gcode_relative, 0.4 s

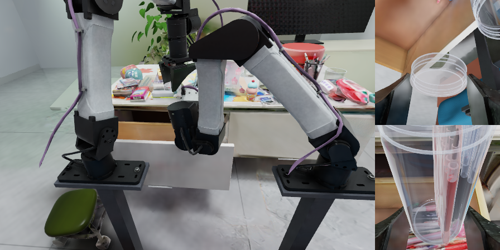R 278 51 457, 100 -7 -5, -7 -100 1, 51. L 293 125 586, 3 0 -100, -81 -59 -2, 54. Camera -320 11 819, 84 9 -54, 8 -100 -4

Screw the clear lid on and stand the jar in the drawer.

T1 G91 G1 X0.0 Y0.0 Z0.0 A0.0 B0.0 C0.0 S36.4
T2 G91 G1 X-0.7 Y-36.6 Z-4.4 A0.3 B-0.1 C6.7 S41.7
